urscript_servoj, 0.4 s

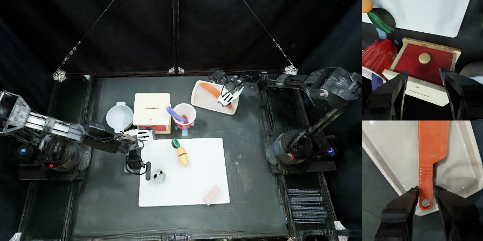R joints -47 6 36 -1 37 0, 248 -230 33, 12 11 -99, 71 -71 1, 22. L joints -6 -5 43 46 41 47, 75 124 100, 44 -35 -83, 4 93 -37, 50. Camera -239 9 919, 40 -3 -91, -3 -100 1
servoj([-0.8155, 0.0994, 0.6358, -0.0093, 0.6529, -0.0013]) # right
rq_move(175) # right
servoj([-0.1077, -0.0868, 0.7507, 0.8113, 0.7090, 0.8165]) # left
rq_move(68) # left

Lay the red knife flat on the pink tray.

servoj([-0.8155, 0.1389, 0.6547, -0.0041, 0.6035, -0.0004]) # right
rq_move(255) # right
rq_move(71) # left
